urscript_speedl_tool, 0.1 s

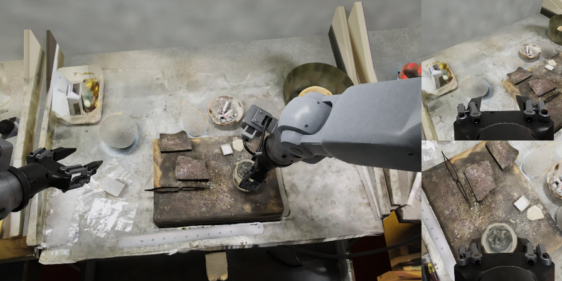R 53 806 356, -29 95 14, 44 0 90, 62. L -268 662 335, 31 71 64, 90 0 -44, 64. Camera 864, -3 87 48, 100 4 0

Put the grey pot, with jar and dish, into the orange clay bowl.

speedl(in_tool([0.000, 0.000, 0.000, 0.00, 0.00, 0.00]), a=5) # right
rq_move(197) # right
speedl(in_tool([0.000, 0.000, 0.000, 0.00, 0.00, 0.00]), a=5) # left
rq_move(74) # left
